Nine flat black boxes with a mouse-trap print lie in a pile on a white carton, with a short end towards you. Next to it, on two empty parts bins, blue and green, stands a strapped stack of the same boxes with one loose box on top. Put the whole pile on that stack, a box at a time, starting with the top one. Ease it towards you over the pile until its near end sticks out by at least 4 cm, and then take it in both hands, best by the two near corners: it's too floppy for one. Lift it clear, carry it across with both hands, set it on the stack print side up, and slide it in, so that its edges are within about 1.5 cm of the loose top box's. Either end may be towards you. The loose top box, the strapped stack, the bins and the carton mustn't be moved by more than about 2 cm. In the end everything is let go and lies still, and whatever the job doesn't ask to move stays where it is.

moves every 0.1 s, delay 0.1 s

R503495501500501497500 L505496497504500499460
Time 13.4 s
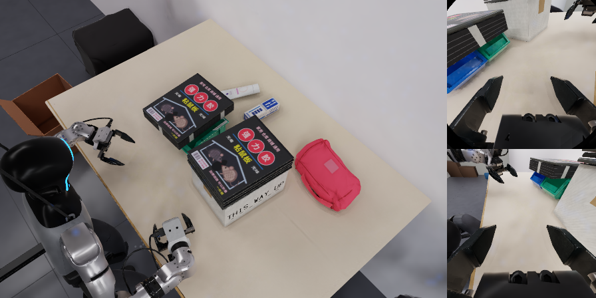C556 R458773368462530587591498541082e438754300 L421774427591535476470512405082e349755405

R505491503500501493500 L510491494508500497460
R510482506499502487500 L518483488514501495465
R514477507499503483500 L523478485518501493484
R517473508499503481500 L526475482521502492494
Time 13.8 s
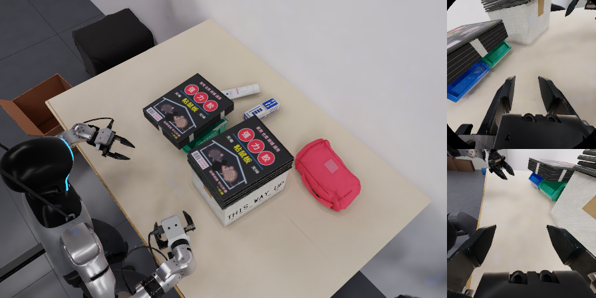C556 R459770369465534588591491540082e439753300 L425770425592533480471523407036e349755404

R517472509499503480500 L528474481523502491500
R518471509499504480500 L529473481523502491500
R517471509499504480500 L529474481523501492500
R518471508499504480500 L528474481523501492500
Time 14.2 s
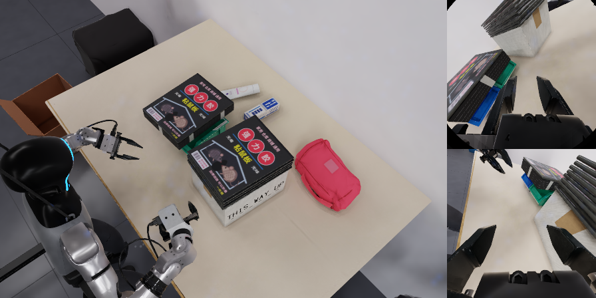C556 R465761372476541588588471537082e443749299 L435761419595528486473550417033e352756406

R518472508499504479500 L527475481523501492500
R518473508499504479500 L527475481523501492500
R518473508500505480500 L527477481523501492500
R519474508500505480500 L526479482523501492500
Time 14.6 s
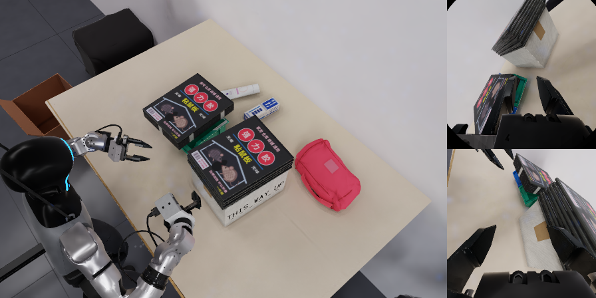C556 R470752375489546588581452535082e447744300 L445752412597522491478573435033e359757410

R519476507499505480500 L526481482522500493500
R519480507499504479500 L526484482522500493500
R518483507499504480500 L526485482523500492500
R518487508499504480500 L526490482523501492500
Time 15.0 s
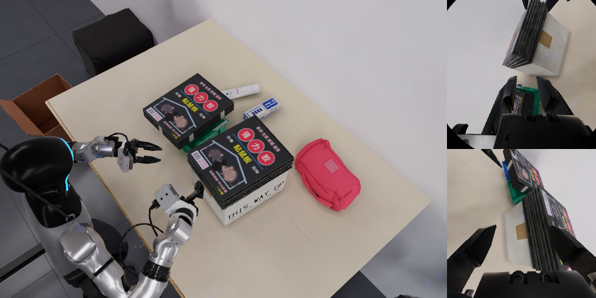C556 R476744378503547588569435532082e451741302 L454744406599514495485589457033e370757416

R517490507499504481500 L525494485521500492500
R513494505499503486500 L518498489515500495500
R512495504499503487500 L515499491513500495500
R511495504500503488500 L513497492512500495500
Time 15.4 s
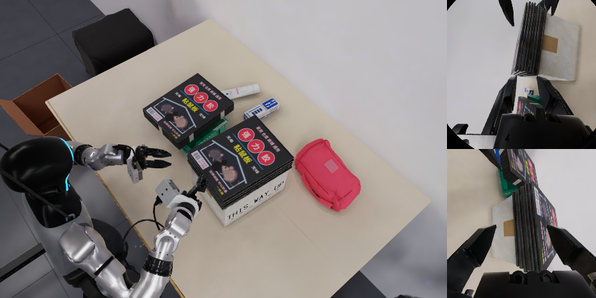C556 R480742380515547587558424531082e453739303 L462743400600508496491597477033e379757417

R511496503500503488500 L513497492512500494500
R509496503500502490500 L511496492510500495500e512503495
R508495502500501492500 L509496494508500496500
R507495502500501493500 L509494495508500496500
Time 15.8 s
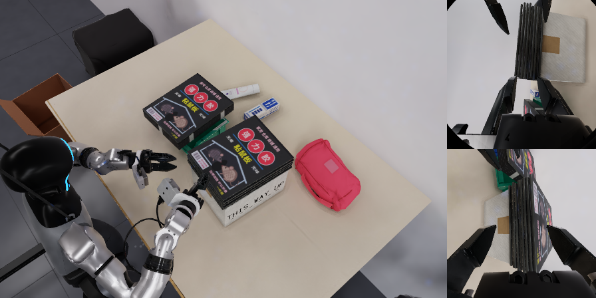C556 R483742381521546587550419530082e453739304 L466744398600505496494599488033e383757416

R508495502500502493500 L508495495508500496500
R509495502501503492500 L508495494508501496500
R508495501501502493500 L508494494507501495500
R506495500501502495500 L506494496505501496500
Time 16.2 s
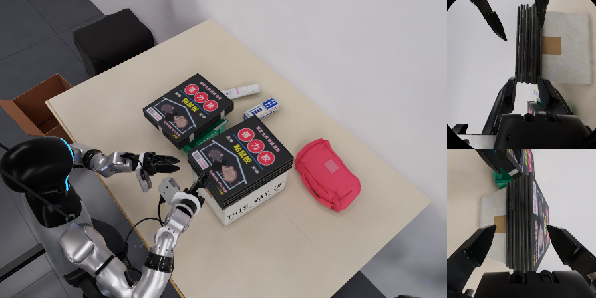C556 R484742382524544586545416530082e453739304 L468744397600503496496600495033e385757415

R504496500501501496500 L503494497503500497500
R505496500501501497500 L501493498502500497500
R504496500 L501493499502500497500
R503496500 L501493499
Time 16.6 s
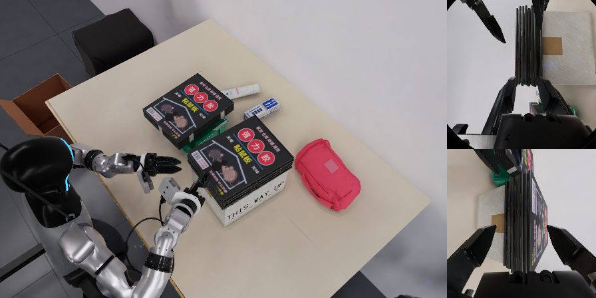C556 R484742382526544586543415530082e453739304 L469744396600503496497600498033e386757415

R504495499 L501493498
R504495500 L501493499
R504495500 L501493499
R504496499 L501493499
R504496499 L501493499
R504496499 L501493499
R504495499 L501494499
